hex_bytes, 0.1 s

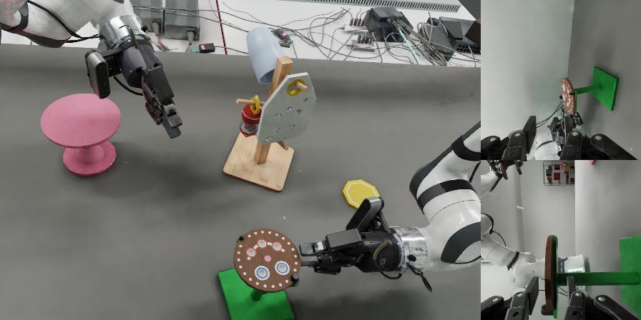R 209 639 332, -99 1 -13, 1 100 0, 34. L -47 519 512, 54 30 -78, -11 95 29, 34. Camera 787, 11 75 65, 99 -14 0

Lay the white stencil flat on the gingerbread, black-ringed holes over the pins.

8387B57717BB7AC7BB9908008008008008008009AC
